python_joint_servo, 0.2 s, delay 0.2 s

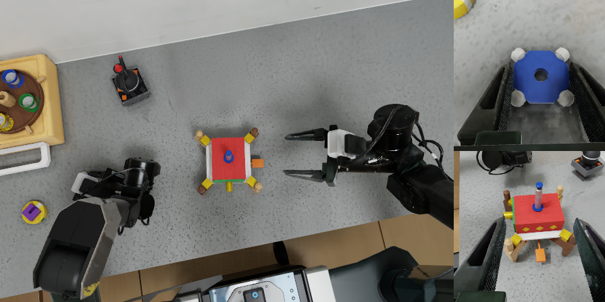R joints 14 91 -45 -19 55 -29, 306 -120 228, 26 91 -31, 96 -28 0, 59. L joints -23 126 -48 -7 61 -73, 364 332 17, 45 74 -51, 86 -52 0, 50. Camera 199 27 902, 20 -4 -98, -20 -98 0
right.servo_j([0.238, 1.586, -0.777, -0.328, 0.954, -0.508])
right.gripper.move(0.059)
left.servo_j([-0.406, 2.200, -0.844, -0.128, 1.057, -1.268])
left.gripper.move(0.050)

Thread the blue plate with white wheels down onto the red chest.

right.gripper.move(0.060)
left.servo_j([-0.474, 2.047, -0.945, 0.013, 0.933, -1.090])
left.gripper.move(0.008)
